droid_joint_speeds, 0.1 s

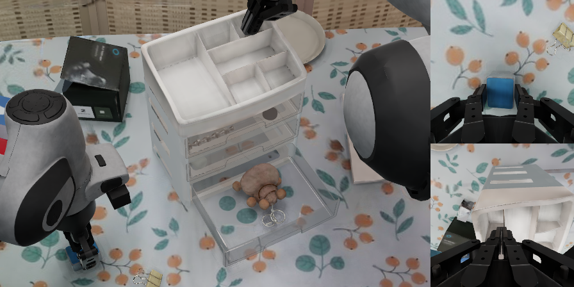R joints 8 30 -1 -82 22 105 22, 665 -82 251, -13 35 -93, -92 -38 -1, 2. L joints 24 13 -29 -152 18 162 -1, 411 187 29, -1 -1 -100, -90 -43 2, 38. Camera -121 2 965, 61 -2 -79, -4 -100 0

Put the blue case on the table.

[0.00, 0.00, 0.00, 0.00, 0.00, 0.00, 0.00, 0.99, -0.03, -0.01, 0.02, 0.00, 0.04, 0.00, -0.04, 0.33]
